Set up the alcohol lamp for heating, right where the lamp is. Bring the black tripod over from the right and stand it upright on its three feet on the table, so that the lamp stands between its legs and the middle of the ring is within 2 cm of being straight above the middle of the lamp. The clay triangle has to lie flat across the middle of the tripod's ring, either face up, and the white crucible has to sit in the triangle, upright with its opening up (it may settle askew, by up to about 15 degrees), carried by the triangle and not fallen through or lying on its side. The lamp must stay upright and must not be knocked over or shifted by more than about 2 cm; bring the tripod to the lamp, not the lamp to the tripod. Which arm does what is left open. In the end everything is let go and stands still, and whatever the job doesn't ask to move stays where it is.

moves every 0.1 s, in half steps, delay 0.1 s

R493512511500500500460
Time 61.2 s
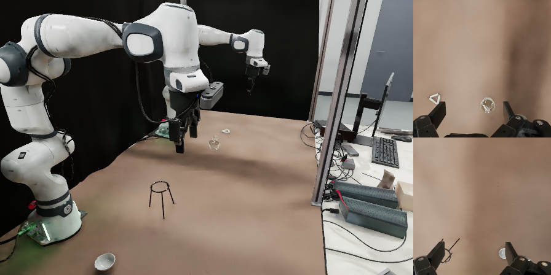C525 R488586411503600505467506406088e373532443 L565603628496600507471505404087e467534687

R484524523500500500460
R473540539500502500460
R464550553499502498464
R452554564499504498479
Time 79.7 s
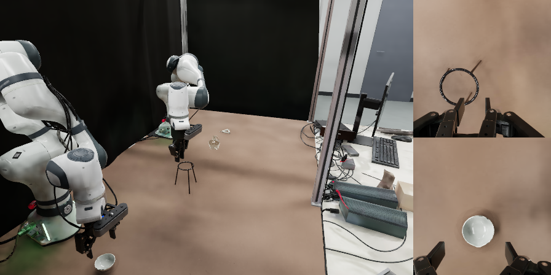C525 R414678406500600500452500412088e342530451 L469654518497600500452499412036e469565637

R485522496e516498479 L508512492
R484518498e508500484 L509506490500498494500
R489512501 L509502490498498493500
R494508507 L509498488498498493500
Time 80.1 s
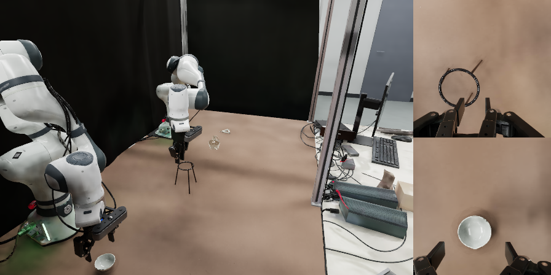C525 R413680405500600499452499412088e345530449 L469656519497600501452500412036e469566636

R496506507 L509498488497498495500
R494506507 L509498488497498495500
R494506507 L507498489
R495506505 L506500493
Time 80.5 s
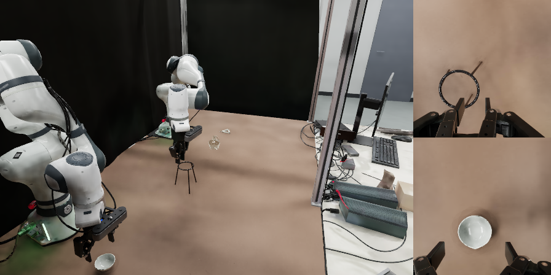C525 R413681405500600500453500412088e345530448 L469656518499600501453500412036e469566636

R497504503 L503500495
hold
hold
hold
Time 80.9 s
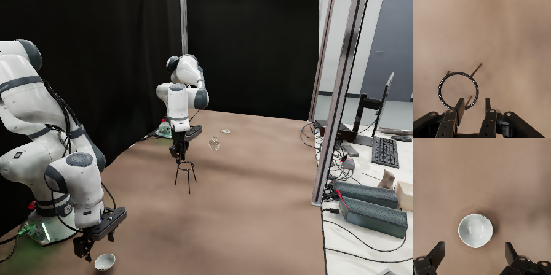C525 R412681406500600500453500412088e345530448 L470656517500600500453500412036e468566636

hold
hold
hold
hold
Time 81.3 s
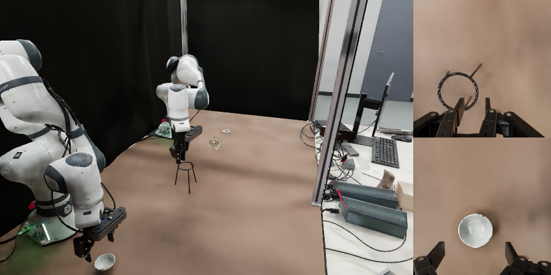C525 R412681406500600500453500412088e345530448 L470656517500600500453500412036e468566636

R502512499 L500512500
R507526498 L501524498
R508542500 L503538497
R508550502 L503544497
R504542501 L502536499
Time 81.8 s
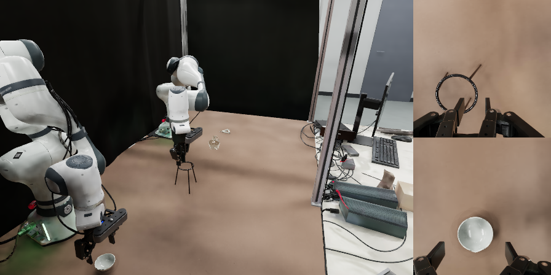C525 R413684405501600499454500411088e349530446 L470659517500600500453500412036e469567635

R504538501 L500530500
R505532497 L500524500
R509526496 L499520502
R510524494 L499518502
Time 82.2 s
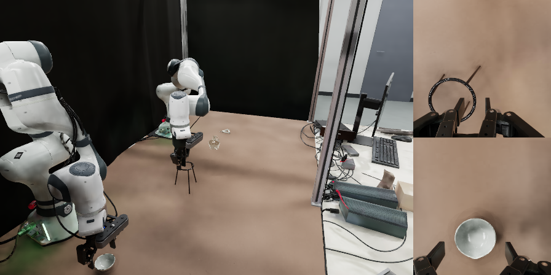C525 R412690406500600499454500411088e358530441 L470664516499600500453500412036e469570634

R510522494 L501518504
R510520494 L501518504
R507520496 L501518504
R507518496 L498516506
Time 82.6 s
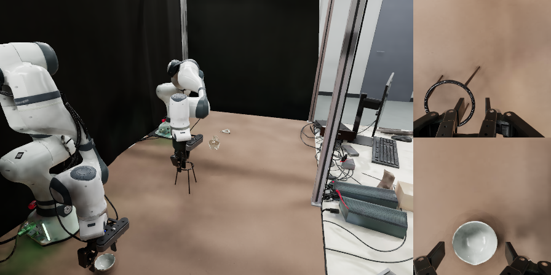C525 R413693406500600500454500411088e363531439 L471667516499600500453500412036e470571633

R507512496 L498510506
R507506496 L498506506
R507502496 L500502506
R507500496 L500502506
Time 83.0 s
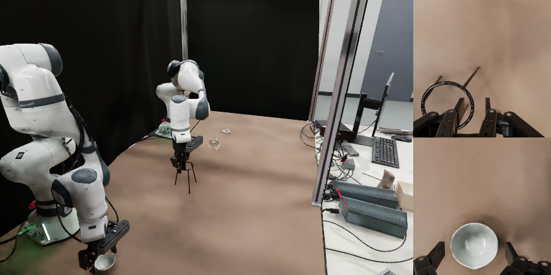C525 R413695406500600500455500411088e366531438 L470668516499600500453500412036e470571633

R507500496 L500502506
R507500498 L500502506
R504500499 L500500508
L500498506
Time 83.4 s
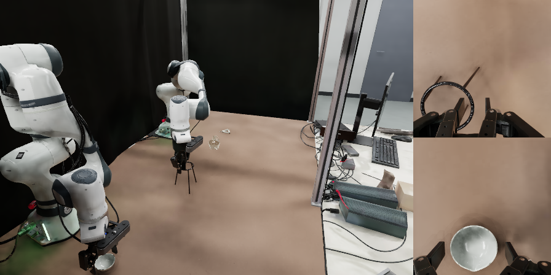C525 R414695405500600500453500412088e367531438 L470668516499600500453500412036e470571633

L500496506
L501494504
L501494504
L501494504
L501494504
L501494504
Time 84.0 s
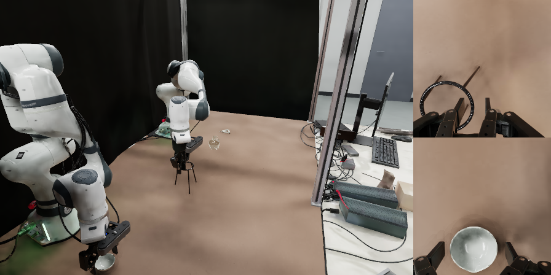C525 R414695405500600500453500412088e367532438 L470669516499600500453500412036e470571633

L501496504
hold
hold
hold
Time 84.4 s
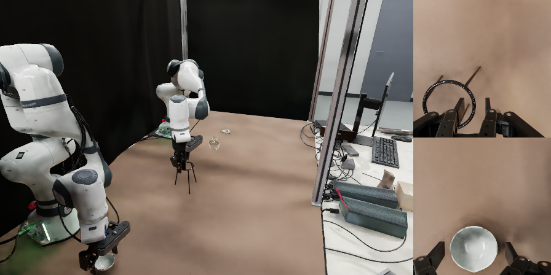C525 R414695405500600500453500412088e367532438 L470668517500600500453500412036e469570633

hold
hold
hold
R500500500500500500460 L501500498500500500464
R500500500500500500460 L501502498500500500464
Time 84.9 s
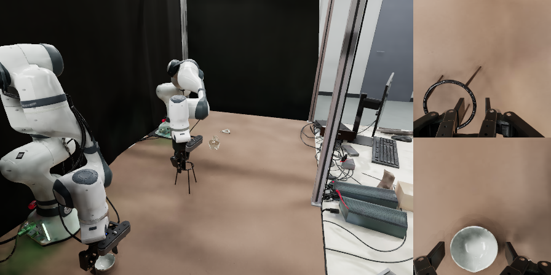C525 R414695406500600500453500412088e367532438 L470668517500600500453500412034e469570633

R500500500500500500460 L501502498500500500467
R500500500500500500460 L501502498500500500482
R500500500500500500460 L501500498500500500490
R500500500500500500460 L501500498500500500490
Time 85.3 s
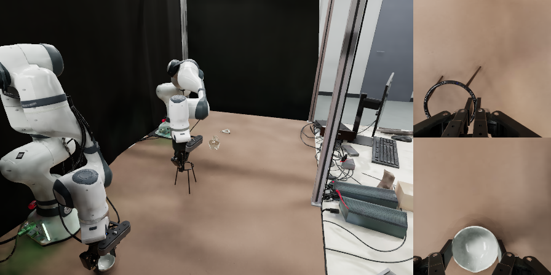C525 R414695406500600500453500412067e367532438 L470668517500600500453500412009e469570633

R500500500500500500460 L501500498500500500490
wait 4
R500480500 L501490498
R500462500 L501478498
R505440514 L500462500
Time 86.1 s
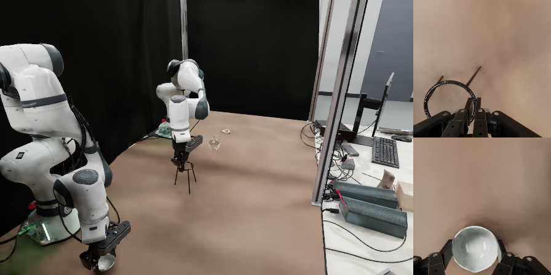C525 R414695406499600501454500411067e366531438 L471668517500600500453500412009e469570633

R512420526 L500446500
R520420549497504495490 L499434510
R526430567496504493490 L501426521
R527452581495502495490 L501430537
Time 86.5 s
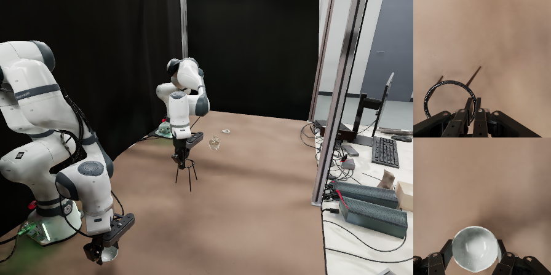C525 R417688410497600502454501411067e358530442 L472663516502600498453499412009e469568635

R525472593495502495490 L502436550505500505490
R524484597495502495490e448504485 L502448565505500505490
R524490597495502497490e464504480 L499458574506502508490
R525492595 L499466582506502508490
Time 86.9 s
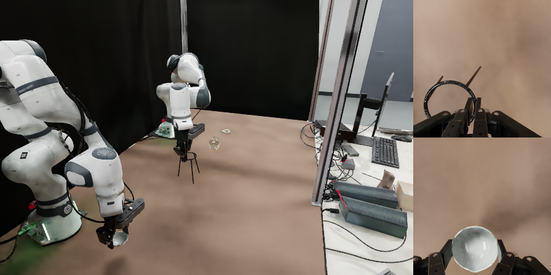C525 R423684422498600501454499411067e352530445 L475655520503600498454500411009e469563639

R525492593 L499470582504504507490
R526492589 L499476582502504507490
R531492589499504496490 L500478581500506508490
R535494590500504494490 L500480581500506508490
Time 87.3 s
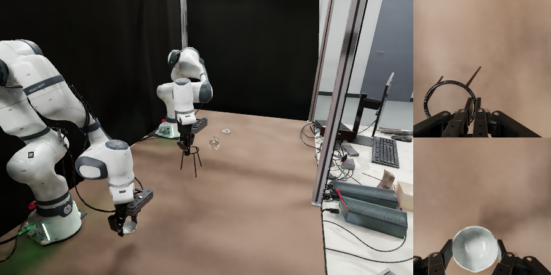C525 R427684436498600500455499411067e352530444 L478651529503600500456502410009e470556646

R541494589499504496490 L500480579500506508490
R543498588501506496490 L500480579498506506490
R545502588501506498490 L501480577498506506490
R546508586 L499478576498506506490
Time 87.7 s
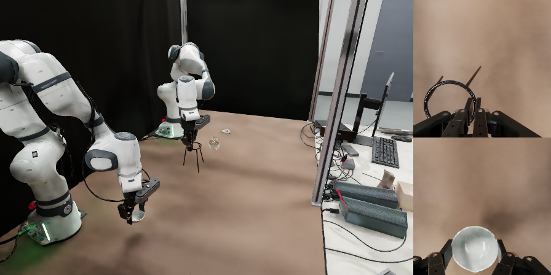C525 R431682450500600501455500411067e354530445 L481650539502600501456502410009e470549653

R546510586 L501478577498506506490
R546512586 L501476575498506506490
R546512584 L502476573498506506490
R546512584 L502476573498506506490
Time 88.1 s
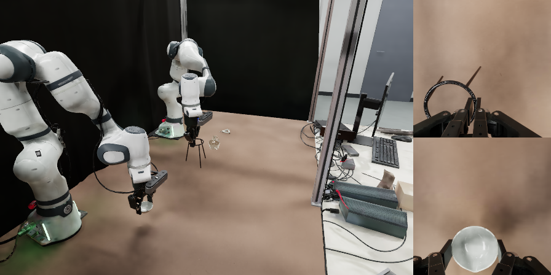C525 R437682464500600501455501411067e360530448 L483649549502600501455502411009e467543661

R546512584498506499490 L500476570497506503490
R546512586498506499490 L500476570497506503490
R546512586498506501490 L500476570497504503490
R546512586498506501490 L502476571497504503490
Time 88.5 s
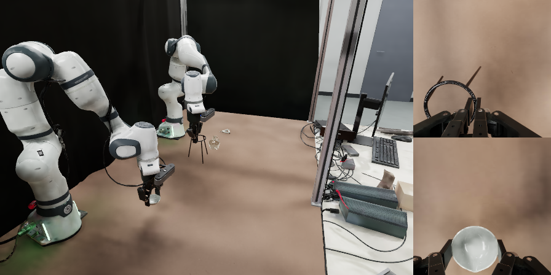C525 R443682477501600501456501410067e367531453 L486648558502600502455502411009e463539667

R546512586499506502490 L503476569497504503490
R546510586499506502490 L503476567495506503490
R546510584499506502490 L503476567495506503490
R546510584498506501490 L506476566495506503490
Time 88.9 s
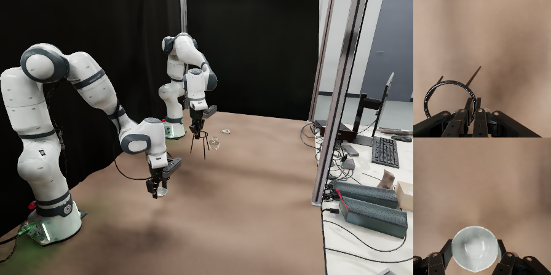C525 R448683491500600501456501410067e374533458 L489647568501600502455502411009e458535674

R548510585498508501490 L506474566495506503490
R548512585498506501490 L506474566495506503490
R551512583498506499490 L508474564495504503490
R551512581496506499490 L510474565496504501490
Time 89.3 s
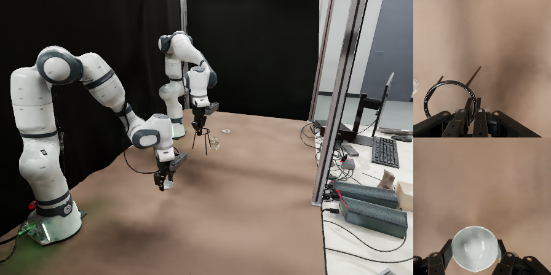C525 R453683505500600501456501410067e380535463 L491645577500600503455502411009e451532679

R552512579496506499490 L510474565494504500490
R552512578496506499490 L509474562494506500491
R557512577494504498490 L507474562494506500491
R557512575494504498490 L507474562493506502491
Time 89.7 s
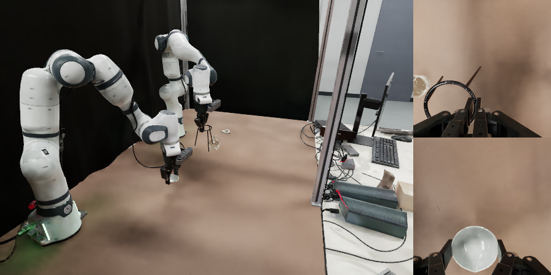C525 R458683519499600503455502411067e386539468 L495644587501600503455503411009e445531684

R559512575494504498490 L507474562493504502490
R561512576493504496490 L509474562493504502490
R561512574493504496490 L509474562493504502490
R563512574493504496490 L507474562495506503491
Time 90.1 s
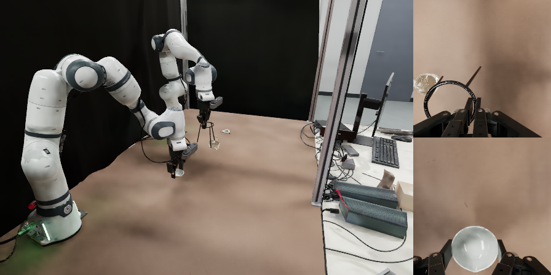C525 R463683533498600503455502411067e391543474 L498643596501600502455503411009e438530689

R563514574493504496490 L505474561495506503490
R566514573493504496490 L503474561495506503491
R566516573493504496490 L500472562495506503491
R566520571491504494490 L500472562495506503491
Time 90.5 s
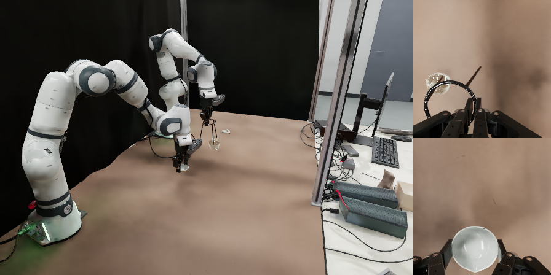C525 R468683547497600503455502411067e396549480 L501642605502600502455503411009e433530693

R567526569491504494490 L500472562495506505491
R562534557491506494490 L499472562495506505490
R559540544491506494490 L499472562495506505491
R552544522491504494490 L499474562495506505490
